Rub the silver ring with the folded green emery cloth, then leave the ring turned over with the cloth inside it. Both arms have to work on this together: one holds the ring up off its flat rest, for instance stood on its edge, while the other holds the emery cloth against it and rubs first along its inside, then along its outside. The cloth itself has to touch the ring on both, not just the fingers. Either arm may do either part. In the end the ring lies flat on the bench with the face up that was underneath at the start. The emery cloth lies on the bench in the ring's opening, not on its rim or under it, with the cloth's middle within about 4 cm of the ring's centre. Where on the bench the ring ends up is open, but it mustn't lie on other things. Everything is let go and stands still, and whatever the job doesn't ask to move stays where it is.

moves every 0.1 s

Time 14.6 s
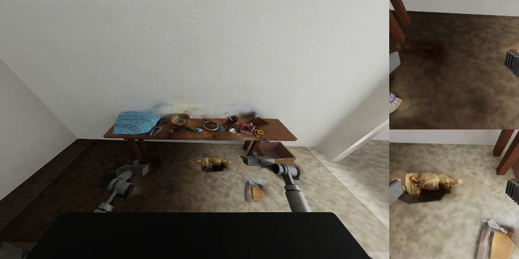C540 R602679380502568573600499499093e604637253 L401685370498563578600500502093e399639238 E500539

R492499498499499500500 L502499497499502501500
R481500495498497499500 L504496495498505502500
R464498491497494499500 L508494487497510504500
R450496487496492499500 L512492481495515505500
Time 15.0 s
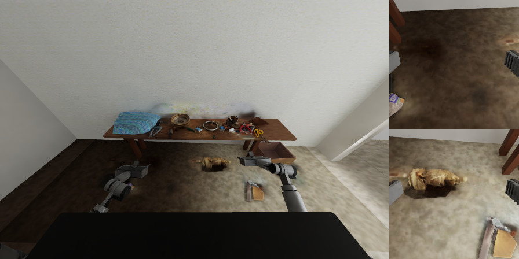C540 R595678379499569572600498503092e601637253 L402684366502565576600504494093e393638236 E500539

R444497485495491499500 L514492476493518507500
R442496485495491498500 L516490473493521508500
R442495485495491498500 L516490472492521508500
R441496485495491499500 L515490472492521508500
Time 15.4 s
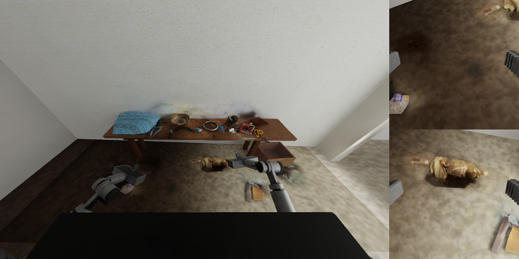C540 R567677372491575565598497518092e591637255 L410680352517576563591513460093e372632238 E500539

R442496485495491499500 L516489472493521508500
R442495485495491498500 L516489472493521508500
R442494485495491498500 L516489473492521508500
R442494485495490499500 L515489473492521508500
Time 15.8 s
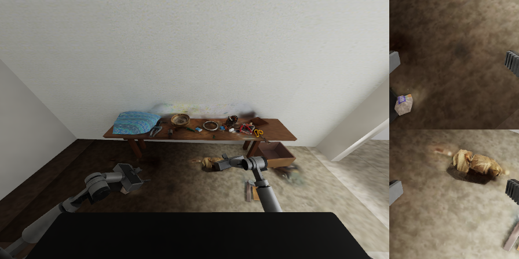C540 R543674366484580558595496532092e580635259 L417676340525585546571516431093e360624246 E500539

R442495485495490498500 L516488473493521508500
R442495485495491498500 L516488473493521508500
R442494485495491498500 L516488473493522508500
R442494485495491498500 L515488473493521508500
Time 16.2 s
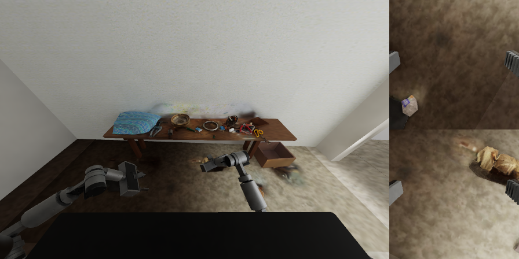C540 R518672359478585549589497545092e568630264 L424672327526593527543514411093e356617258 E500539

R443494485496491499500 L515488473493521508500
R442493484496491499500 L516488473493522508500
R443494484495491498500 L516488474493521508500
R443494485495491498500 L516488475494520508500
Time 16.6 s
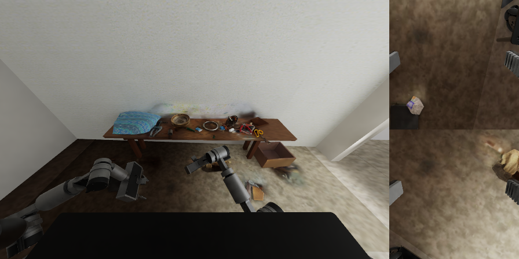C540 R496671354474588541583499555092e557623269 L430669315520597510515507401093e359614270 E500539

R449493487496492498500 L513490480495516506500
R455494488497492498500 L511492485496513504500
R469496491498495499500 L507494491497509503500e519507509
R482497495499497500500 L505495495498505502500e517511503
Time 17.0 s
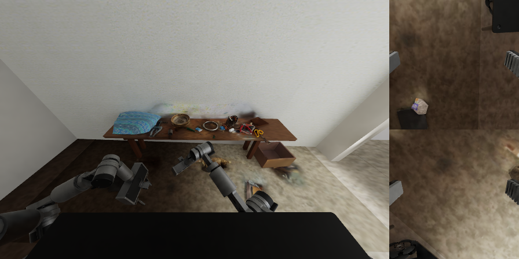C540 R476669349472590533577500564092e546613274 L434666308514599499494500400093e367615278 E500539

R493499497 L503497497
R499500498 L501498500
Re502499504
Re502499504
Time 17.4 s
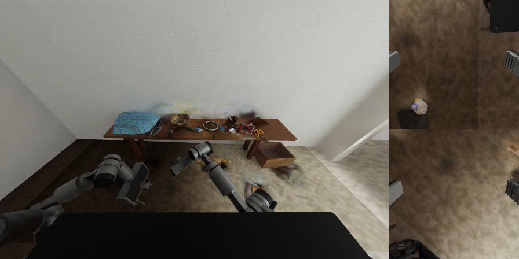C540 R475668348471590533576501565092e546612275 L435665307513599499493499400093e368616279 E500539

hold
hold
B504498501
B509496501
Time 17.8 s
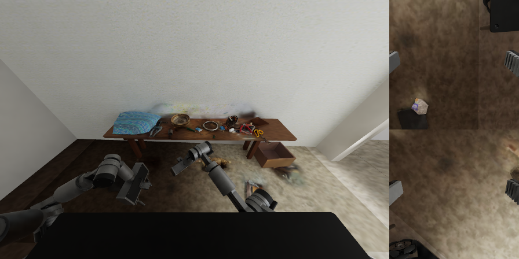C540 R475669348472590533576501565092e546612275 L435665307513599498493499400093e368616279 E500539

B513494500
B516493500
B517493500
B517493500
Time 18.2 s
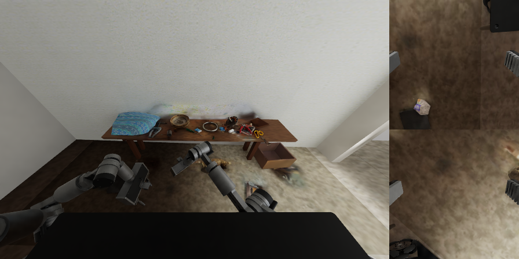C541 R475670348472590533577500564092e546614274 L434667307513599498492499400093e368618279 E500539

B517492500
B517492500
B516492500
B516492500
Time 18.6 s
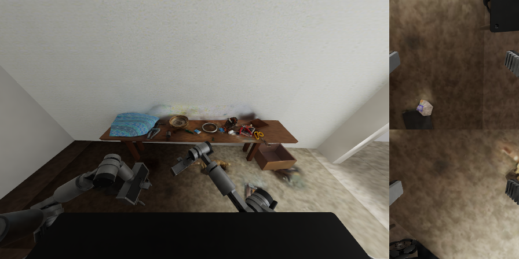C540 R475668350472590533576500565092e547612278 L435665310513599499493499400093e369616281 E500539

B516492500
B517493500
B517493500
B517493500
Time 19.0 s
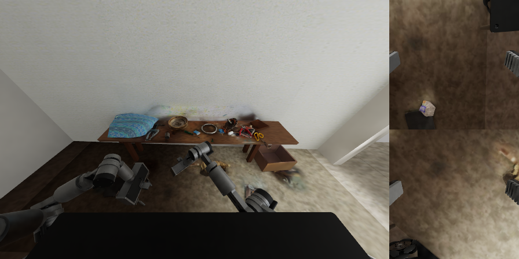C539 R478663349472590533577500564092e549607275 L437660308513599498492499400093e371610280 E500539

B517492500
B516492500
B516492500
B516492500
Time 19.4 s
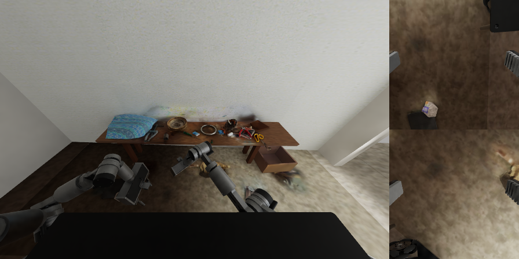C540 R475671347472590533576500565092e546615274 L434667307513599498493499400093e368618278 E500539

B517492500
B517492500
B517492500
B517493500
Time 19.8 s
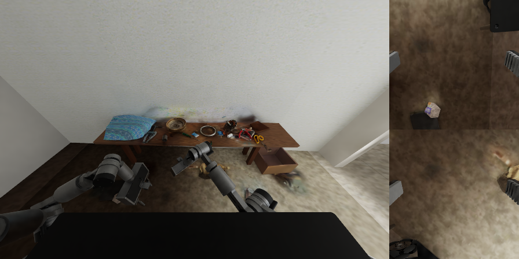C540 R475669350472590533577500564092e546613277 L434666309513599498493499400093e368616281 E500539

B516493500
B516493500
B516492500
B517492500
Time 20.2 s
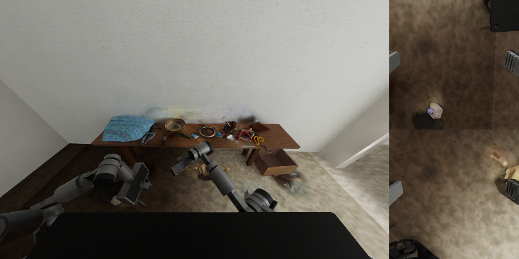C540 R471667346472590533576500565092e543611273 L431664305513599499493499400093e365615277 E500539

B517492500
B517492500
B517493500
B516493500
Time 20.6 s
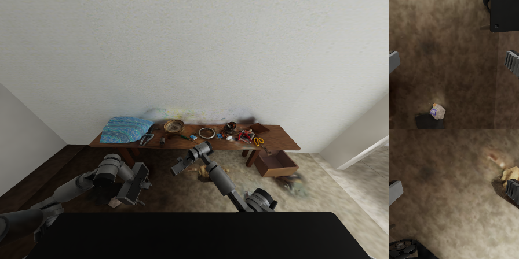C540 R477671349472590533576500564092e548615276 L436668309513599498493499400093e370618280 E500539

B516493500
B516492500
B517492500
B517492500
